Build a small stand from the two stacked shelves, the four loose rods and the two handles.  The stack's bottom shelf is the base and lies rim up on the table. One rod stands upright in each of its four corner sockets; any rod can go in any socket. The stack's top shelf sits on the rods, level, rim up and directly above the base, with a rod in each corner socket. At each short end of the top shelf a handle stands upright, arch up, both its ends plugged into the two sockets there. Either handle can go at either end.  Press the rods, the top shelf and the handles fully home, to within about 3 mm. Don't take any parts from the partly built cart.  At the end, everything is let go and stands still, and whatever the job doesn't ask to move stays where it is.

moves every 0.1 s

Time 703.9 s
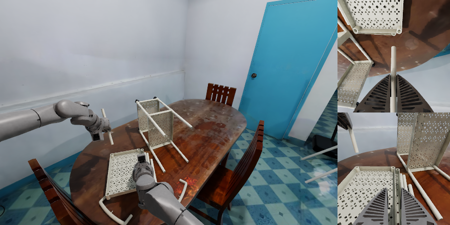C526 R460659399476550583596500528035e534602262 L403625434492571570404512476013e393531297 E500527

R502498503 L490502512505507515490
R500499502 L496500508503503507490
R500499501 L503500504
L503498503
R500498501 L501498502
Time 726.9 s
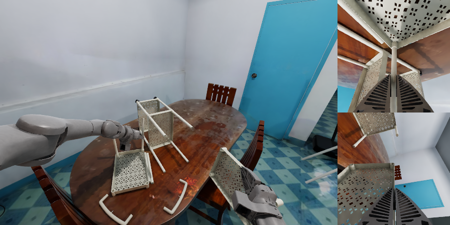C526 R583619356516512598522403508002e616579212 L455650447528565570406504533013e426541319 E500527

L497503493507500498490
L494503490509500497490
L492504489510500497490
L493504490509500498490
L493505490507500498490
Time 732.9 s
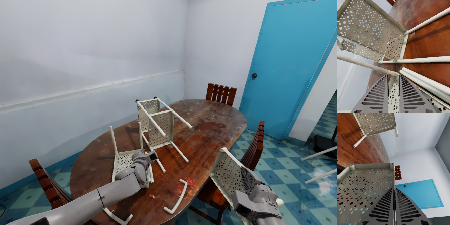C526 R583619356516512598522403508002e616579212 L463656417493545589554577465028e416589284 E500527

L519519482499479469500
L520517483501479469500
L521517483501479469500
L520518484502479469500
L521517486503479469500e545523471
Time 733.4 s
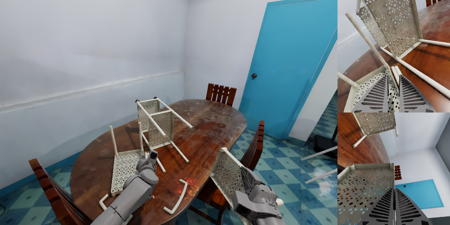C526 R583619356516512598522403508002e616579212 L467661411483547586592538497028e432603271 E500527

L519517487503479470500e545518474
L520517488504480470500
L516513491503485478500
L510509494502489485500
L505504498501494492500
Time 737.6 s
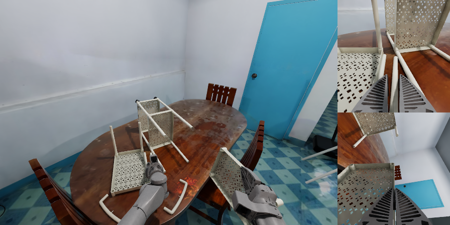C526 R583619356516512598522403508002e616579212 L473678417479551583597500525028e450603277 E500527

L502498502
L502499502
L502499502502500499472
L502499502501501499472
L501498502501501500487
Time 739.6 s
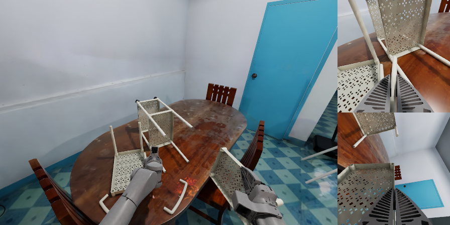C526 R583619356516512598522403508002e616579212 L475665417487556581599513507014e441603276 E500527

L490474491488524521490
L485475489487526524490
L480474488488527525490
L473473487489527526490
L469473487490527527490
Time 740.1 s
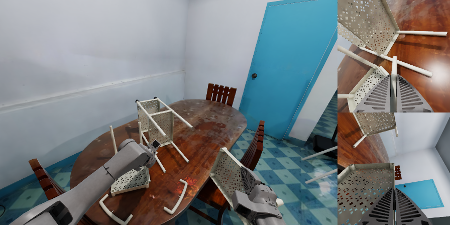C526 R583619356516512598522403508002e616579212 L472656406499573568573547450014e419584292 E500527

L466472490492526526490
L465469494493524524490
L467468497495522522490
L469464501497521520490
L475463502497523519490
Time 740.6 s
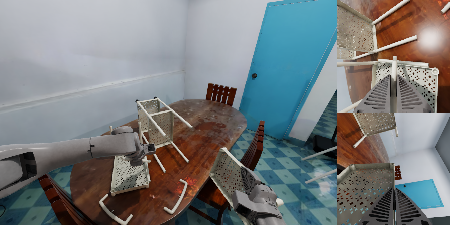C526 R583619356516512598522403508002e616579212 L461651397496582556527555421014e405551306 E500527

L477463502497524518490
L479461503497526518490
L480463500496528518490
L481464497496531518490
L481467495495532518490
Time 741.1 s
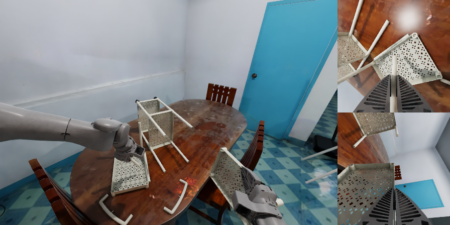C526 R583619356516512598522403508002e616579212 L448641390492587549469544416014e402521306 E500527

L480474489493532517490
L479479486492531516490
L474490478491526514490
L471498472489523513490
L469509465489511510490
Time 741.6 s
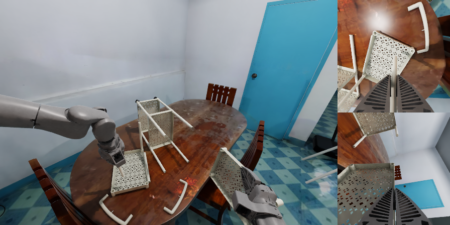C526 R583619356516512598522403508002e616579212 L434637376488593536422513439014e396507297 E500527

L468515463490501507490
L478521470492496504490
L487522481495496502490
L494519489498497501490
L498514494e505502507
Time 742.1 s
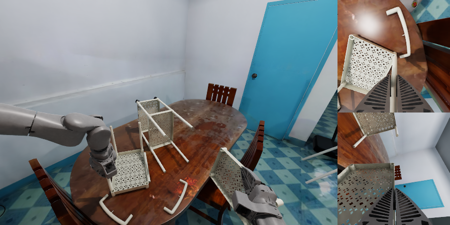C526 R583619356516512598522403508002e616579212 L426644366482595526424503435014e395510296 E500527

L501507498e505498506
L501501501
hold
hold
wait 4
L500503501
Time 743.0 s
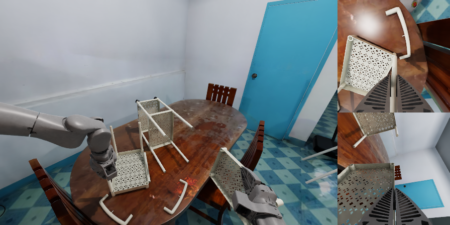C526 R583619356516512598522403508002e616579212 L426646366482595526424503436014e396509298 E500527

L500505502
L501507502
L501507502
L501507501
L501507501
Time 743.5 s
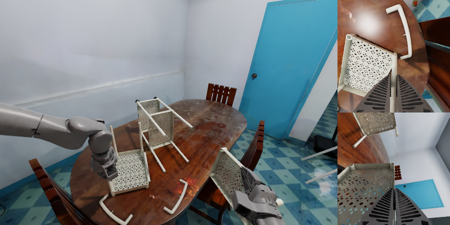C526 R583619356516512598522403508002e616579212 L426649367481595526424503435014e397510299 E500527

L500506502
L499504502
L499503502
L499502503
L501503500
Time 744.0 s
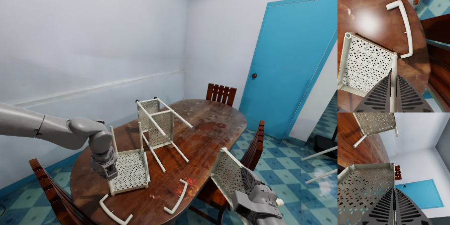C526 R583619356516512598522403508002e616579212 L424650368481595527424503435014e398511300 E500527

L503503498501500501490
L505503495504500503490
L506502493507501506490
L507502491507501506490
L508502490507501506490
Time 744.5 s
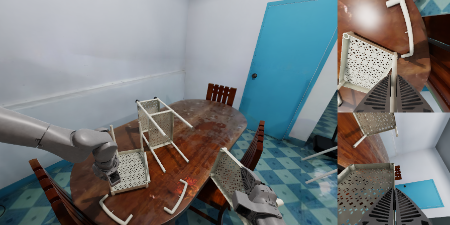C526 R583619356516512598522403508002e616579212 L426650367474590535424504435014e400513302 E500527

L507502491507501505490
L507502492506501505490
L505502494503501503490
L504503496
L502502499
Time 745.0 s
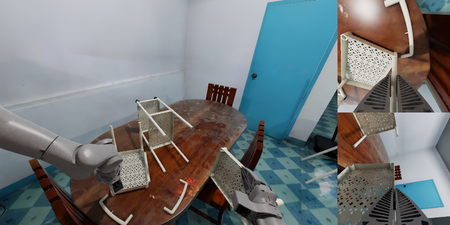C526 R583619356516512598522403508002e616579212 L428651364470586541424504436014e403516306 E500527

L501501499
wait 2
L502502500
L502503500
L502506499
L502507500
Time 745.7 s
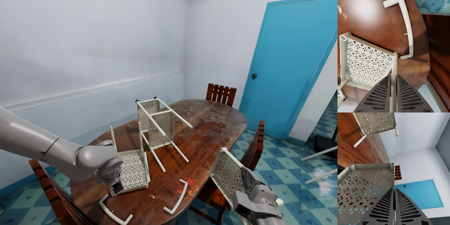C526 R583619356516512598522403508002e616579212 L428652364470586541424504436014e403516307 E500527

L502507500
L502506500
L501504500e505499504
L501503500e505498504
L501503500
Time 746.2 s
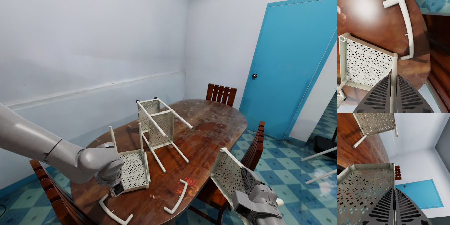C526 R583618356516511598522403508002e616579212 L428653364470586542423504436014e405517308 E500527

L501503500
L501503500
L501503500
L501503500
L501503500
L501503500
L501503500
L501503500
L501503499
L501503499
L501503500
L501503500
L501503499
L501503499
L501503500
L501503500
L501503499
L501503499
L501503499
L501503500
L501503500
L501503499
L501503500
L501502500
L500501500499500499527
L500501501499500499527
L503498496499500500523
L507495491
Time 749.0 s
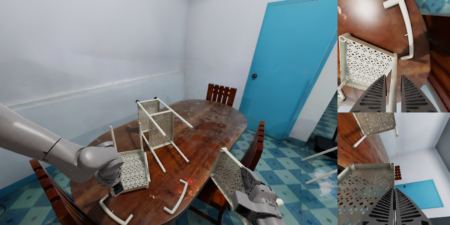C526 R583619356516511598522403508002e616579212 L428653364470586541423504436039e405516308 E500527

L514489484498502501500
L519484480497505503500
L523480485492513507489e527469511
L525480490486519511490e538460512
L526481499484526512495
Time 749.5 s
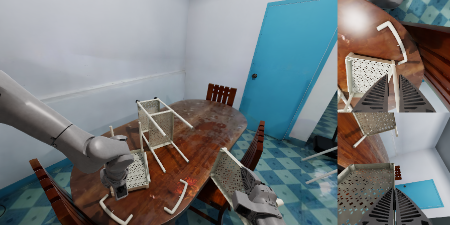C526 R583619356516511598522403508002e616579212 L438645355468588534413486452028e415505311 E500527

L523485503483528512500
L520490505483529511500e539472505
L520494508484530510500e541476505
L519496511486532508500
L519499511486532507500
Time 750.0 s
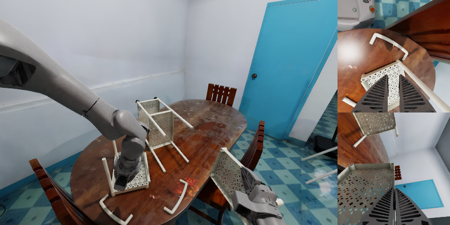C526 R583619356516511598522403508002e616579212 L448642357468591526406465507028e432494313 E500527

L518501514486534507500
L519503516486536507500
L517506514487537507500
L516507514488537507500
L513507513489535507500
